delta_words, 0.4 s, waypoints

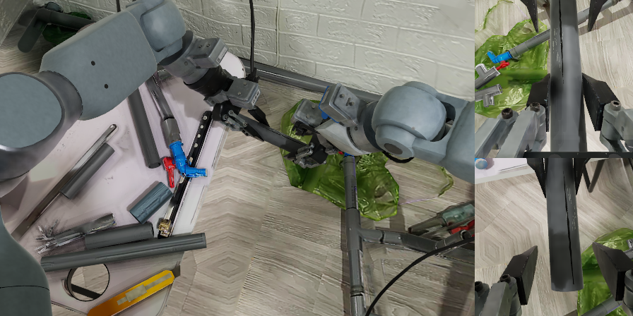R 106 869 400, -43 86 26, 45 -5 89, 53. L 49 867 428, 61 75 -26, -44 5 -90, 28. Camera 1196, 0 92 39, 100 0 0

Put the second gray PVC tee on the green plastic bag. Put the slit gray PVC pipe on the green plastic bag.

R left 5 up 1 away 4 tipaway 0 open 1 L down 1 near 1 tipaway 0 close 28
